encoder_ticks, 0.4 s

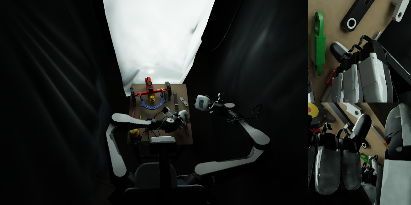R joints -36 -42 73 -77 40 -38, 481 -300 99, -1 0 -100, -45 -89 0, 24, tips 49 95 61, 51 46 65, 27 74 -2, 39 71 -18, 48 69 -36. L joints 20 -105 66 68 36 27, 394 -120 12, -4 6 -100, 58 -81 -7, 30, tips 32 -107 65, 36 -42 72, 25 -74 9, 40 -72 -4, 57 -69 -15. Camera -100 38 1163, 49 -1 -87, 1 -100 1
1637,1569,2874,1169,2509,1619,24,49,95,61,51,46,65,27,74,-2,39,71,-18,48,69,-36,2281,850,2802,2817,2452,2357,30,32,-107,65,36,-42,72,25,-74,9,40,-72,-4,57,-69,-15

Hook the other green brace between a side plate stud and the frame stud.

1637,1569,2874,1169,2509,1619,28,49,95,61,51,46,65,27,74,-2,39,71,-18,48,69,-36,2285,851,2805,2818,2442,2356,0,33,-101,64,36,-45,71,25,-74,9,40,-72,-4,57,-69,-15
